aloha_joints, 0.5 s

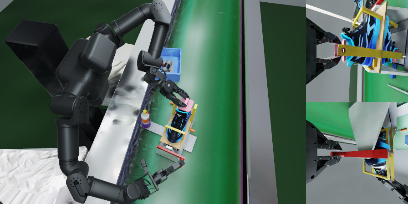R joints -17 -51 30 -67 55 -39 -33, 530 -250 174, 72 69 0, -1 0 100, 20. L joints 62 143 45 -138 -70 32 -66, 488 36 329, 87 -22 -45, 20 98 -8, 46. Camera 441 -513 1197, -13 50 -86, 97 24 -1
[1.091, 2.494, 0.781, -2.407, -1.226, 0.557, -1.159, 0.42, -0.289, -0.883, 0.519, -1.175, 0.959, -0.676, -0.574, 0.19]

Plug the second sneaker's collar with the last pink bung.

[1.113, 2.495, 0.776, -2.400, -1.247, 0.578, -1.159, 0.00, -0.289, -0.883, 0.519, -1.175, 0.959, -0.676, -0.573, 0.00]
